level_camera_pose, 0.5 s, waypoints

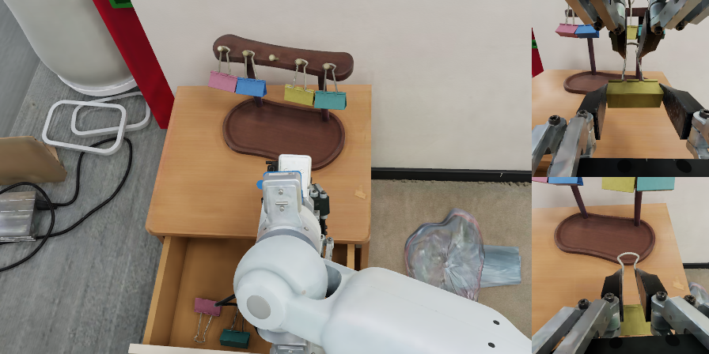R -42 718 410, 5 63 77, 100 0 -7, 15. L -44 744 370, 5 5 100, 100 -2 -5, 50. Camera 1285, -12 86 50, 99 13 0
R489679353505563577600500493015 L489686342505505600600498495050

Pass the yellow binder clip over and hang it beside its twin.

R490676351505563577600500493026 L489686342505505600600498495036
